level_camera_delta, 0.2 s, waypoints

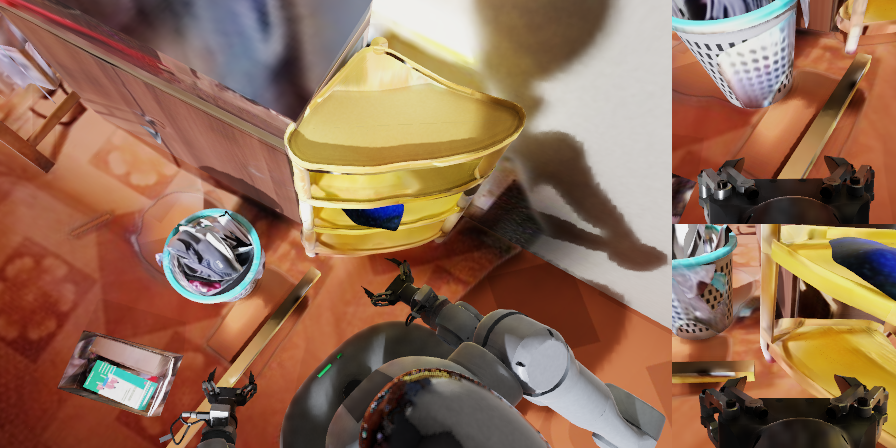R 101 1277 285, -58 61 54, 65 -5 76, 97. L -270 1332 36, -6 76 65, 99 12 -5, 89. Camera 1496, 0 95 31, 100 0 0

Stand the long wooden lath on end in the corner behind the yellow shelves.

L480560515465554502491
